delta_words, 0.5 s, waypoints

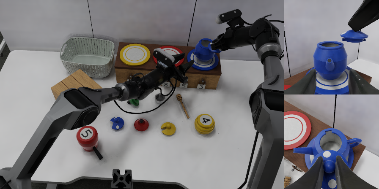R 264 663 740, -34 71 61, 88 0 48, 14. L 159 723 714, 78 0 62, 62 1 -78, 38. Camera 891, 0 79 61, 100 0 0

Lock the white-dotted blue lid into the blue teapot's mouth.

R left 4 up 1 away 5 tipaway 0 close 14 L right 2 down 1 away 3 tipaway 0 close 1
